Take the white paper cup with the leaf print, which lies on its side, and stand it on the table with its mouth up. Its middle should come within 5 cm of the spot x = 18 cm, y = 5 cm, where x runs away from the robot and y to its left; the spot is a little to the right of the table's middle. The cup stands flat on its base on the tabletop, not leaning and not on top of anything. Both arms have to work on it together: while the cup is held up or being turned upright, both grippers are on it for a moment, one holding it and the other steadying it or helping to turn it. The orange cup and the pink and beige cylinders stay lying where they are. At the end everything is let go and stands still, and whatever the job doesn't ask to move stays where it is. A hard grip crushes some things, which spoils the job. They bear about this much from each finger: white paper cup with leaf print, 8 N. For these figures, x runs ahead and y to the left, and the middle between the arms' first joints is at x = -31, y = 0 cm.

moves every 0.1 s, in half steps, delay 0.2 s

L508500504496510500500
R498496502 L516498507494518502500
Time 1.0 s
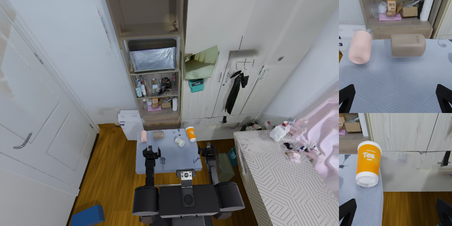C550 R571777394496536593600497506099e589787278 L458777387497538593600498504099e450787271

R498496502 L517492515492526506500
L525492522488534505500
L527494524487534509500
L527496524489534509500
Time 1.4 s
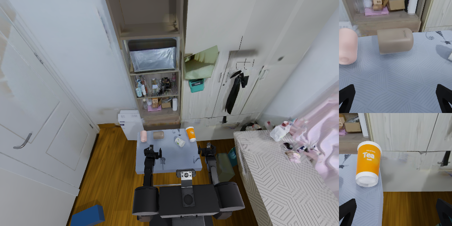C550 R571777394496536593600497506099e589787278 L464778388515546588599497485099e445786275

L531500522488536507500
L525504524487534511500
L525502525489534511500
L529502522487534511500
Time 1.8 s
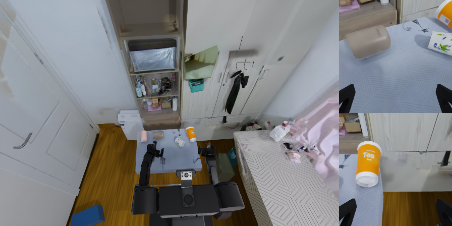C550 R571777394496536593600497506099e589787278 L472778391534555577591500459099e435782285

L527504524487534513500
L527504524489534513500
L525506525489534513500
L527506524489534513500
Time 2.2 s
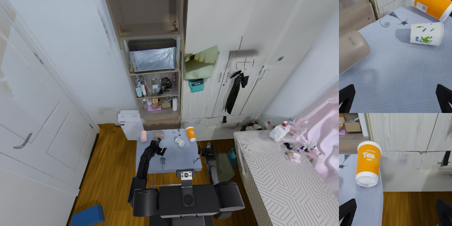C550 R571777394496536593600497506099e589787278 L479778394548564561577502437099e428776298

L525506525491534515500
L525506524493534516500
L523510523493532516500
L525510524491532515500
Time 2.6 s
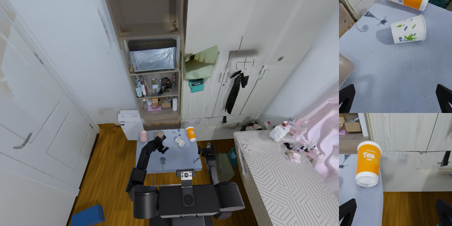C550 R571777394496536593600497506099e589787278 L487779397555572543557505418099e425768312

L527508524493534518500
L531506526495534518500e503440580
L533506524495532516500e509438579
L533508522497534518500
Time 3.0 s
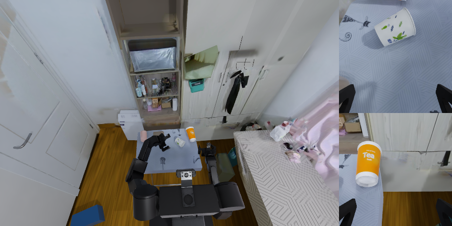C550 R571777394496536593600497506099e589787278 L492780401554580526534507406099e426759326

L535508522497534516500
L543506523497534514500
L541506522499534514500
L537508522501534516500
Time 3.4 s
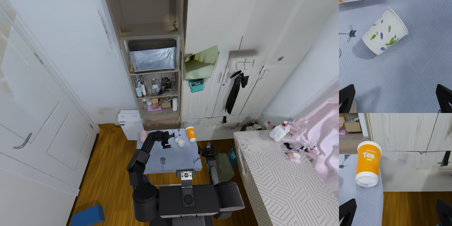C550 R571777394496536593600497506099e589787278 L498781404549586511507509401099e430748340

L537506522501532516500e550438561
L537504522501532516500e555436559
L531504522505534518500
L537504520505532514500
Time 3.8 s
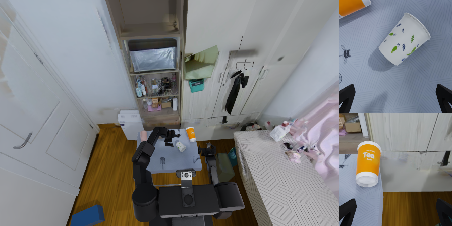C550 R571777394496536593600497506099e589787278 L504783407539592502479511403099e440739351

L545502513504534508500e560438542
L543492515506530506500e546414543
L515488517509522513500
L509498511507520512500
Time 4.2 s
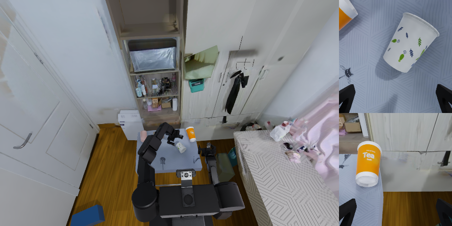C550 R571777394496536593600497506099e589787278 L511785410533594497456512411099e450728359

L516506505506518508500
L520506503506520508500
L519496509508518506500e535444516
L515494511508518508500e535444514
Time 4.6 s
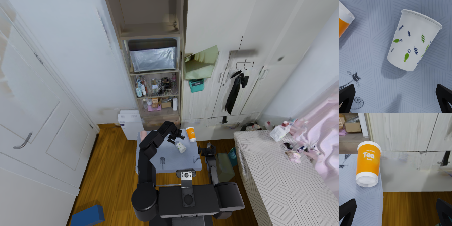C550 R571777394496536593600497506099e589787278 L513786411527596496445512418099e455717363

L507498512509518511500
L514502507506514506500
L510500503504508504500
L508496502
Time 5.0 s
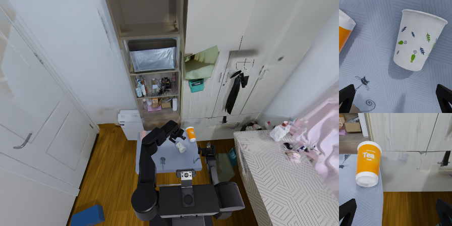C550 R571777394496536593600497506099e589787278 L515786413522597498435513425099e460711365

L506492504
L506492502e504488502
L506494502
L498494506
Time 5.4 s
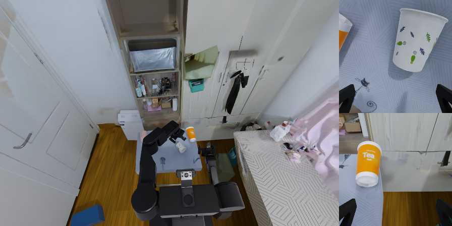C550 R571777394496536593600497506099e589787278 L516786412522597498435513425099e462710365

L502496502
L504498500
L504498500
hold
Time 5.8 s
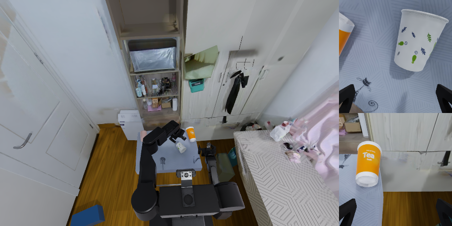C550 R571777394496536593600497506099e589787278 L515786413521598499434513426099e462709365

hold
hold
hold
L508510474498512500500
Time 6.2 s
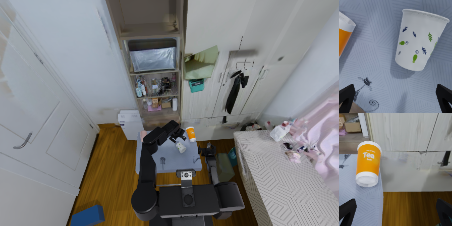C550 R571777394496536593600497506099e589787278 L516786413521598499434514426099e462709366

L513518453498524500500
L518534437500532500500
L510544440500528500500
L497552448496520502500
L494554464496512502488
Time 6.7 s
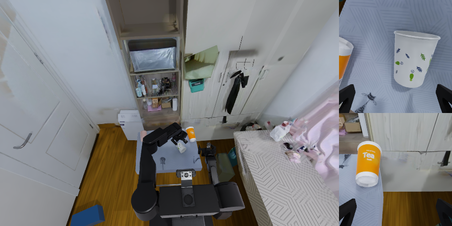C550 R571777394496536593600497506099e589787278 L521789405522597497423515438099e462709365

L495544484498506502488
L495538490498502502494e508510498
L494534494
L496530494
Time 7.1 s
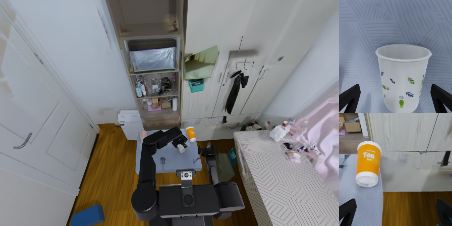C550 R571777394496536593600497506099e589787278 L521796402522597494420514442086e462712365

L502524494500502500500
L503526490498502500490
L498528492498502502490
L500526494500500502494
